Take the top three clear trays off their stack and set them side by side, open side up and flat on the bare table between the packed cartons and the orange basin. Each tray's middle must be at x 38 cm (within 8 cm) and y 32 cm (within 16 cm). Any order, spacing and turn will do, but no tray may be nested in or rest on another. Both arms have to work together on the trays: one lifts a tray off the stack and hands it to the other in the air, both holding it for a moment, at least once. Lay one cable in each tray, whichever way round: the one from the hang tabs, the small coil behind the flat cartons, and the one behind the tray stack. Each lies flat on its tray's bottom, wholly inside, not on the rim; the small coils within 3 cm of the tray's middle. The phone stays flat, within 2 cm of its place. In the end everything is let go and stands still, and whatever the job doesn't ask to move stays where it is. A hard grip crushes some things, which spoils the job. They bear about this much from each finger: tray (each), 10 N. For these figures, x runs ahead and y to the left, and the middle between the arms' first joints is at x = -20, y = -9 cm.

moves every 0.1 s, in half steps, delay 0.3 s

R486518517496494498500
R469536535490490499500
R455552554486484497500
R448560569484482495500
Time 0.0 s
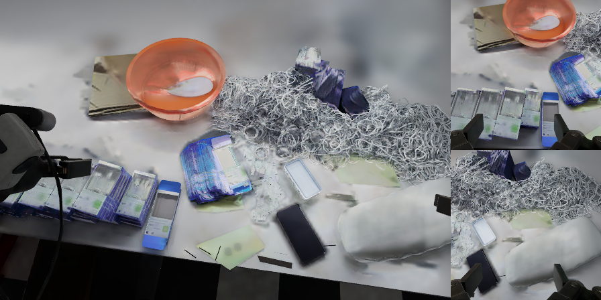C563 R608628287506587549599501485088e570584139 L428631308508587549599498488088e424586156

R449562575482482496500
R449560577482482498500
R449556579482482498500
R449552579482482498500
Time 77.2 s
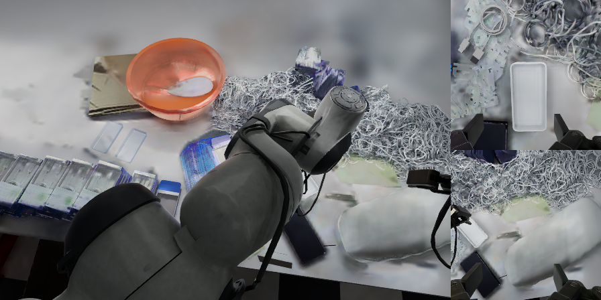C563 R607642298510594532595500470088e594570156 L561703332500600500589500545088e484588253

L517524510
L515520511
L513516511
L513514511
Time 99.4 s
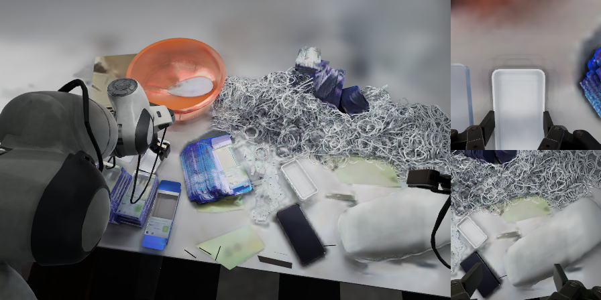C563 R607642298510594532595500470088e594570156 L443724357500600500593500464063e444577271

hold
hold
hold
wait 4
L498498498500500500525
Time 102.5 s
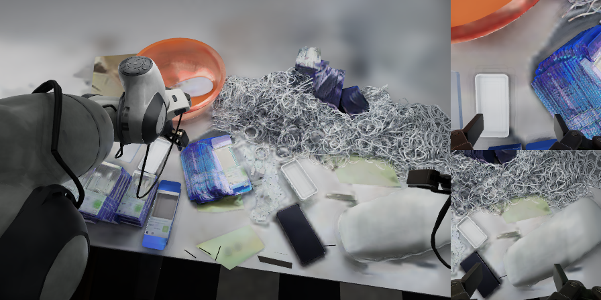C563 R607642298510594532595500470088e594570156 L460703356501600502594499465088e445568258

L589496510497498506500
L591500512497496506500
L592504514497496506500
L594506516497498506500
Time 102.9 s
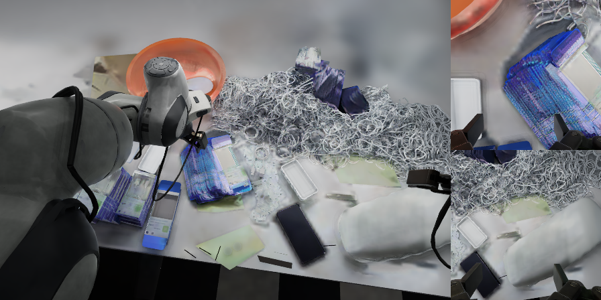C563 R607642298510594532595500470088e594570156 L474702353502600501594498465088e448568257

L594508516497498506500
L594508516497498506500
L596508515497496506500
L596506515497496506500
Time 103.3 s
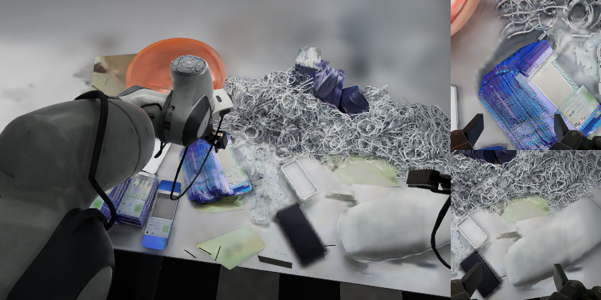C563 R607642298510594532595500470088e594570156 L489700352502600501594498466088e452569257

L596506515497498506500
L596508515497498506500
L596508517497498506500
L596510517499496508500
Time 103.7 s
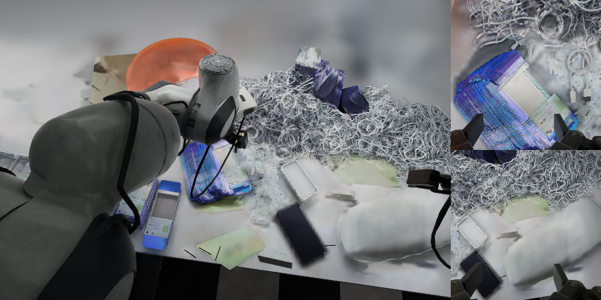C563 R607642298510594532595500470088e594570156 L503699352502600501594498466088e457572258

L596516517499496508500
L592522516499496506500
L584526516497498506500
L568526516497498506500
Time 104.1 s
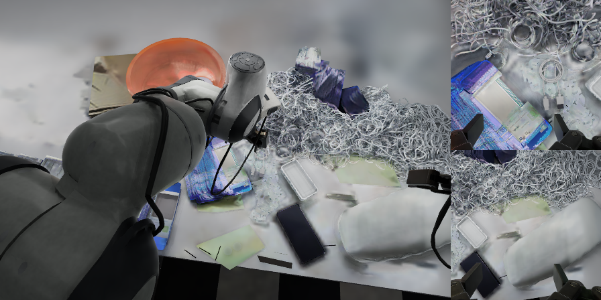C563 R607642298510594532595500470088e594570156 L517698352502600501594498467088e462575260

L548534518497498506500
L530540517499496506500
L520544516499496506500
L513542513499498506500
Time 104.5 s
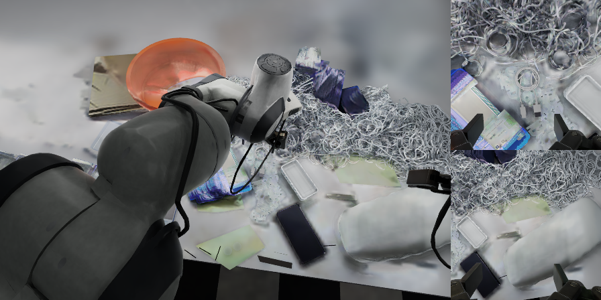C563 R607642298510594532595500470088e594570156 L529699351502600500594498467088e467580262

L513536515
L515534515
L515532515
L515532515
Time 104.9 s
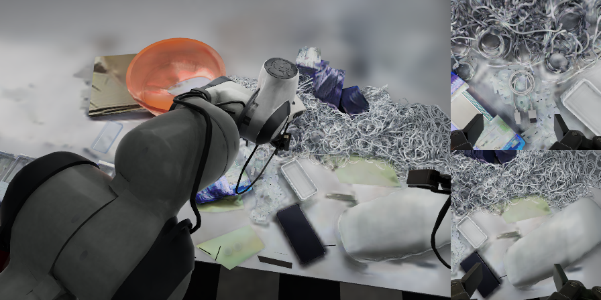C563 R607642298510594532595500470088e594570156 L532703352501600500595499467088e470583263

L515530515
L513526515
L511522515
L509518515
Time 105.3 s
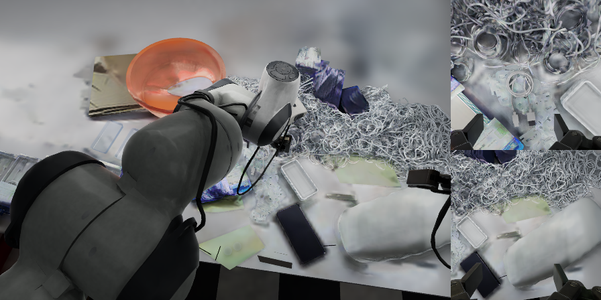C563 R607642298510594532595500470088e594570156 L532706352500600499594499467088e471584264

L509516515
L509514513
L507512509
L501506506
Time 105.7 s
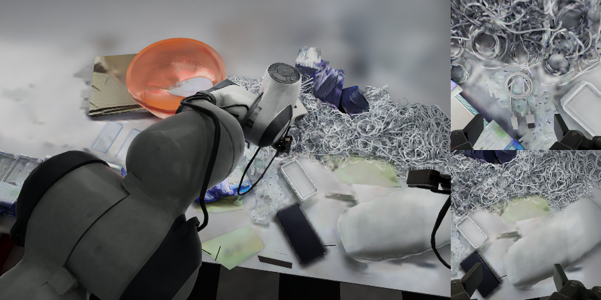C563 R607642298510594532595500470088e594570156 L533707352500600500595500467088e471585265

L496502504
L494496501
L496494496
L497494494
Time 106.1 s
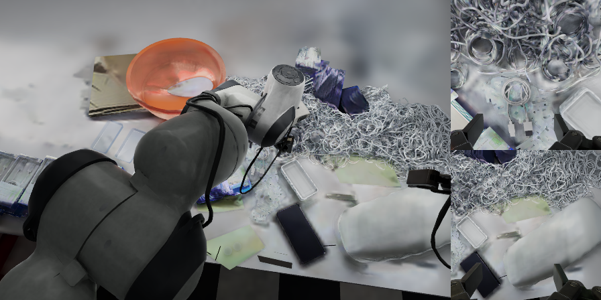C563 R607642298510594532595500470088e594570156 L535709354499600500595501468088e472588267

L499496492
L497496492
L497496494
L497496494
L498496496
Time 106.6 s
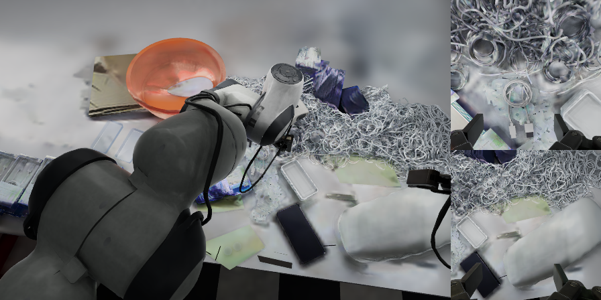C563 R607642298510594532595500470088e594570156 L534709354499600500595501468088e472588267

L498496496
L498496496
L498498496
L498500496
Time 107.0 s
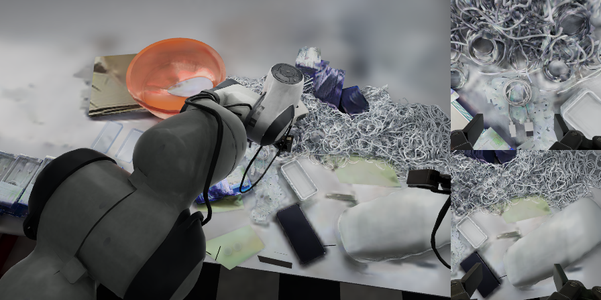C563 R607642298510594532595500470088e594570156 L534709354499600500595501468088e472588267

L498500496
L498502496
L498502496
hold
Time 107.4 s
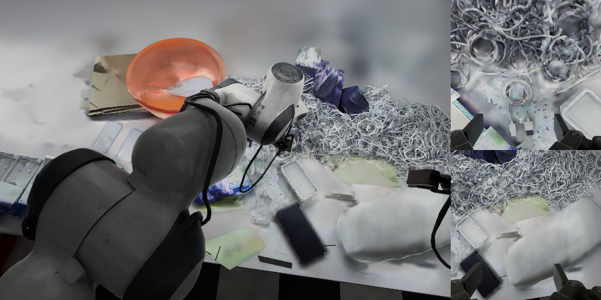C563 R607642298510594532595500470088e594570156 L534709354499600500595501468088e472588267

hold
hold
hold
hold
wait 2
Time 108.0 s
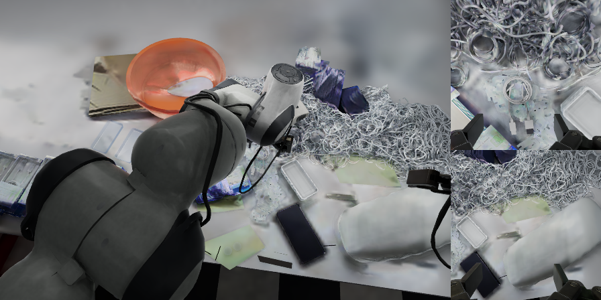C563 R607642298510594532595500470088e594570156 L534709353499600499595501468088e472587267

hold
L499514510500498500483
L497528516500496500483
L498544522500496500483
L499558528502494498500
L503552528502494498500
L504552526
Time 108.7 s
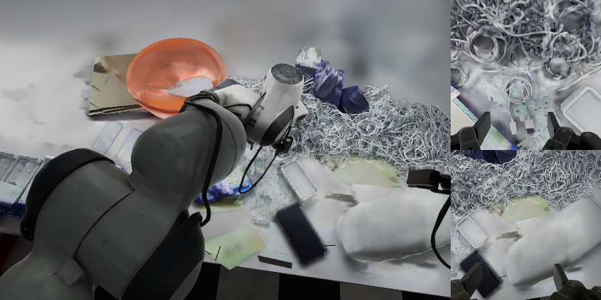C563 R607642298510594532595500470088e594570156 L534709353499600499595501468073e472587267

L506546522
L508540521
L510536521
L512534521
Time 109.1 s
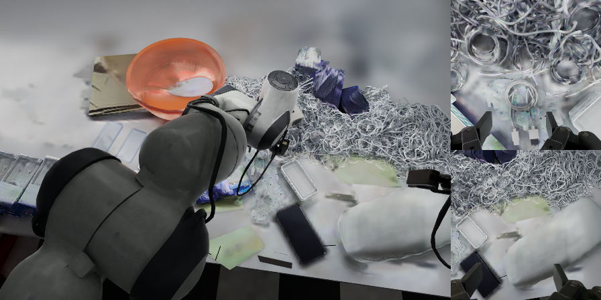C563 R607642298510594532595500470088e594570156 L532716354498600500595502469070e473590268

L512532521
L512532521
L512532521
L512528521
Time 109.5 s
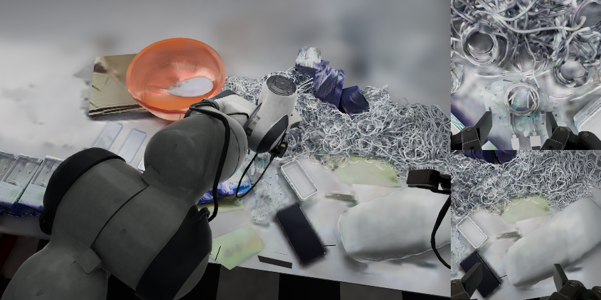C563 R607642298510594532595500470088e594570156 L532719354498600500595502469070e474592269

L514522521
L514518521
L514514521
L514514519
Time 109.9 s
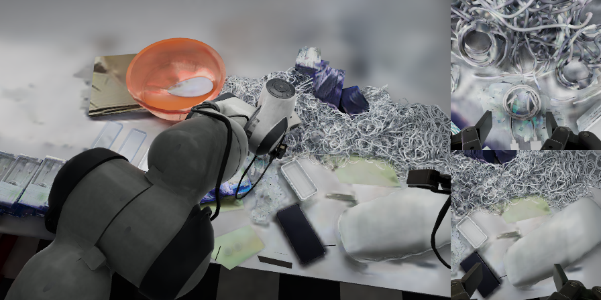C563 R607642298510594532595500470088e594570156 L532722354498600500595502469070e474593270

L512514519
L511514515
L511512511
L510506503
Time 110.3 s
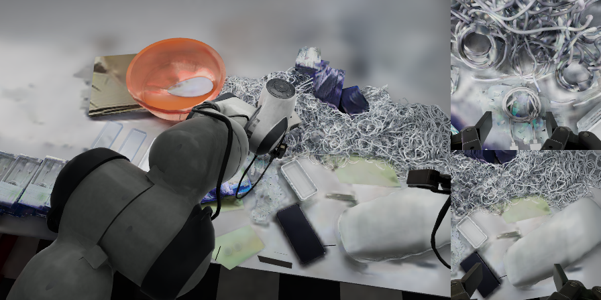C563 R607642298510594532595500470088e594570156 L532722355498600500595502469070e475594271

L510502497
L507496493
L501494492
L499494494
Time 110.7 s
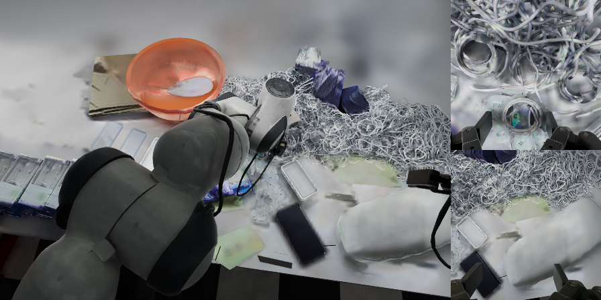C563 R607642298510594532595500470088e594570156 L533724358499600501595502470070e475597272

L495496494
L495496494
L495496494
L495496494
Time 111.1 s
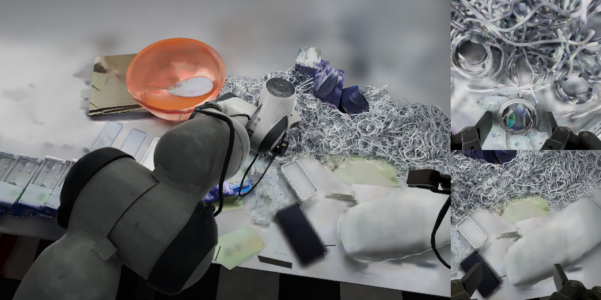C563 R607642298510594532595500470088e594570156 L534724358500600500596500471070e475597272

L495496494
L495496494
L495496494
L495496494
L495498494
L495498494
L498500496
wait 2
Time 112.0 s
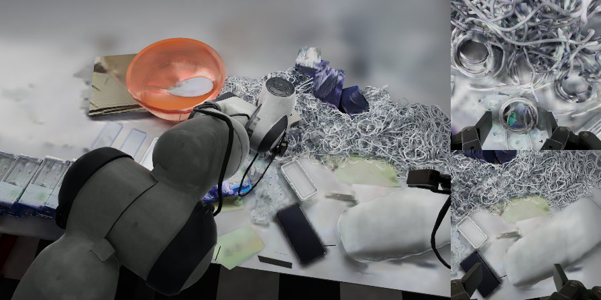C563 R607642298510594532595500470088e594570156 L534724357500600500596500471070e475596272

hold
hold
L500500502500502500460
L500500502500502500460
L500500502500502500460
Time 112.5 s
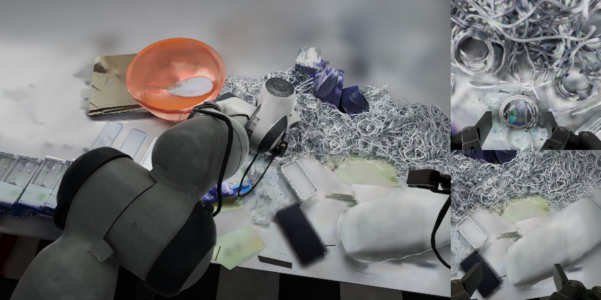C563 R607642298510594532595500470088e594570156 L533724357499600500596500471070e475596272

L500500502500502500471
L500500502500502500475
L500500502500500500475
L500500502500500500475
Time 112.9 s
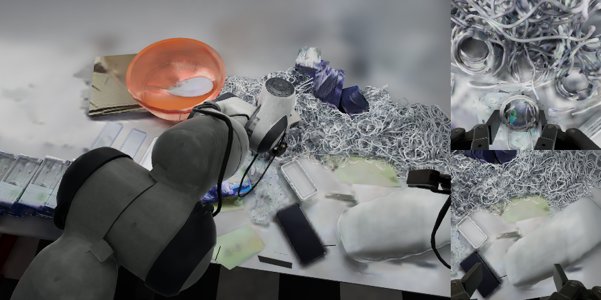C563 R607642298510594532595500470088e594570156 L533724357499600500596500471052e475596272

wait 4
L502488502
L502476502
L502458502
L502442502
L500428502
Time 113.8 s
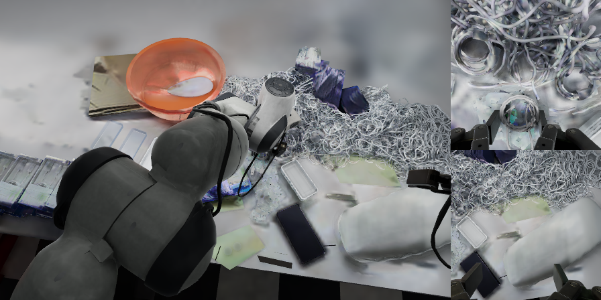C563 R607642298510594532595500470088e594570156 L533723357499600500596500471052e475596272

L500422502
L498442500
L496466500
L494490501
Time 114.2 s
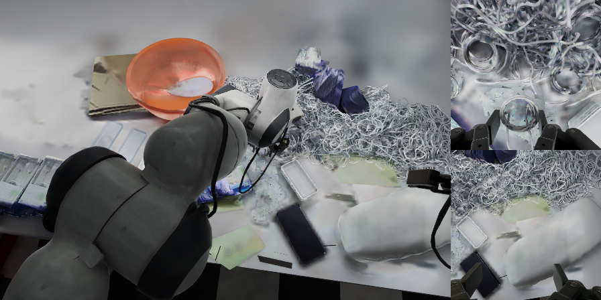C563 R607642298510594532595500470088e594570156 L534716357500600499596500471052e473592270

L494504501
L492508501
L494506503
L496504504
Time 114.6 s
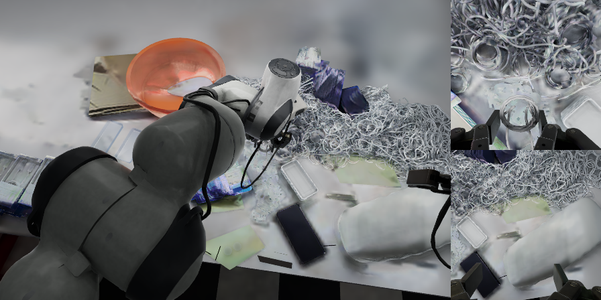C563 R607642298510594532595500470088e594570156 L534709357500600499596499471052e472589269

L499502506
L499500506
L499500506
L499500506
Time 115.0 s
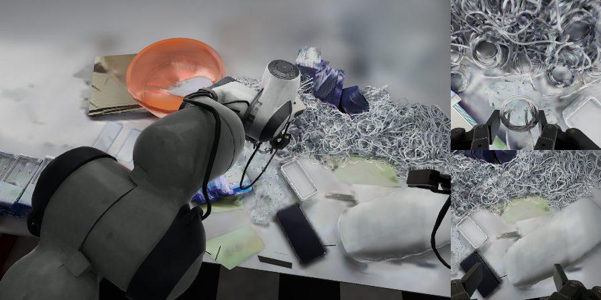C563 R607642298510594532595500470088e594570156 L534710356500600499596500471052e472589269

L499500506
L499500506
L501502506
L500502504
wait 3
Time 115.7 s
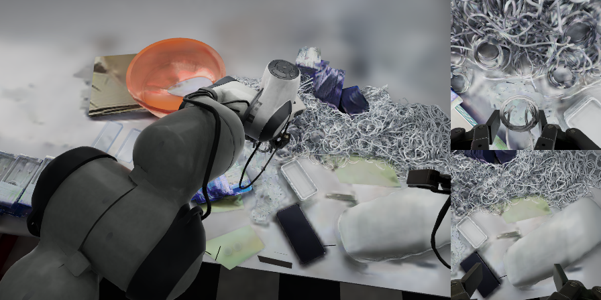C563 R607642298510594532595500470088e594570156 L533710357500600499595500470052e472589269

L476490496
L451478494
L423468491500502500490
L404460487
L400454481498506498490
L396458479498508498490
L396464479498508498490
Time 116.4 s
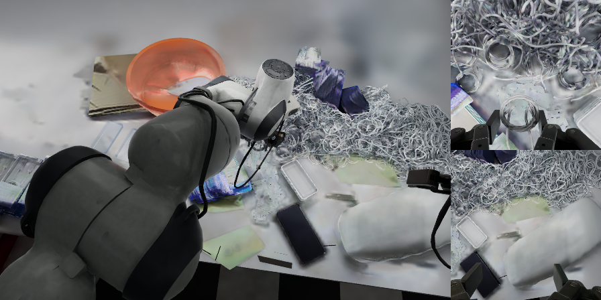C563 R607642298510594532595500470088e594570156 L528709358499600500596501472052e470587268

L396472479498508498490
L424478481498506498490
L424482483500506498490
L422484487500508498490
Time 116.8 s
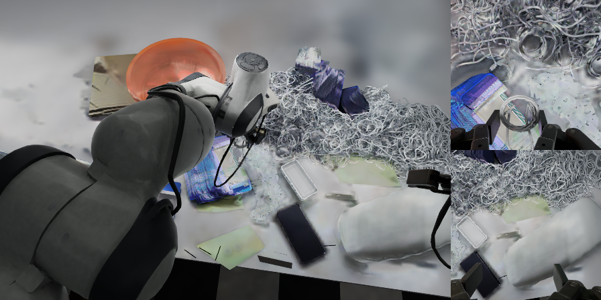C563 R607642298510594532595500470088e594570156 L513705358498600500596502471052e464581266

L411486490500508498490
L427486489500508498490
L421486491500506496490
L419484491500506496490
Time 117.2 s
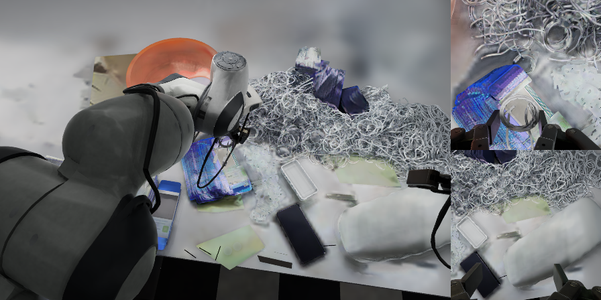C563 R607642298510594532595500470088e594570156 L502704358498600500595502470052e459577264

L409486492500508496490
L429486490498506496490
L427486491498506496490
L425486491500506496490
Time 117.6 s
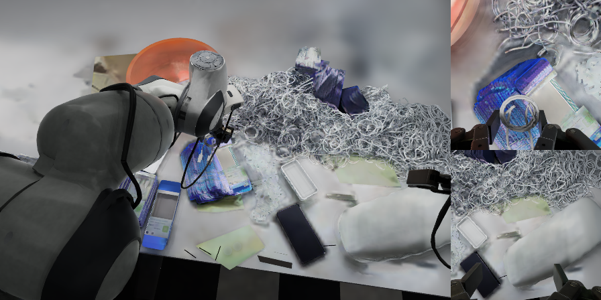C563 R607642298510594532595500470088e594570156 L490704359498600500595502469052e455575264

L415488492500506496490
L433488490500506496490
L429490490500506496490
L427492493500506496490
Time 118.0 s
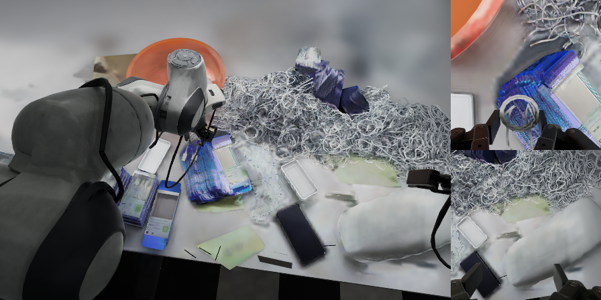C563 R607642298510594532595500470088e594570156 L480704360498600500595502468052e451573263

L417496496500506496490
L435494494500506496490
L433504496500506496490
L434512498500506496490
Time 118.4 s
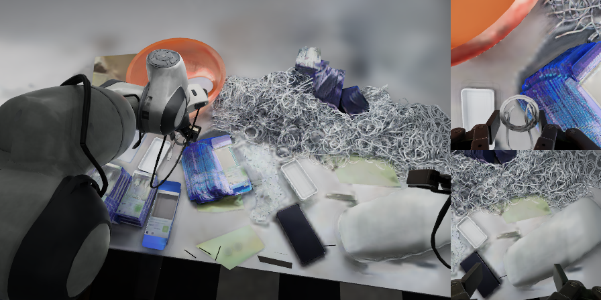C563 R607642298510594532595500470088e594570156 L467705361497600500594502467052e447572263

L428520501499506494490
L444516499499506494490
L458532502499504494490
L476542502499504494490
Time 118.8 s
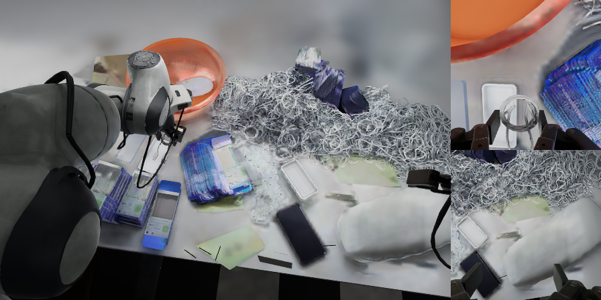C563 R607642298510594532595500470088e594570156 L455707362497600500594503465052e444572264

L486548503499504494490
L492548503499502494490
L496536504499502492490
L500528504499502492490
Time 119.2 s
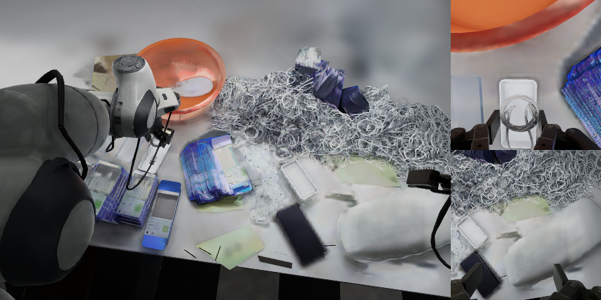C563 R607642298510594532595500470088e594570156 L447711362496600500593503464052e442573266

L505522506499502492490
L509518505499500492490
L511518505499500490490
L511520507499500490490
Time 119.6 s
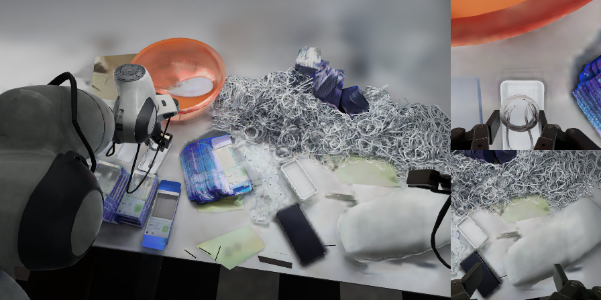C563 R607642298510594532595500470088e594570156 L445717362496600500593504463052e443576270

L511520507499500490490
L511518507499500492490
L513512509499500492490
L515506509499502490490
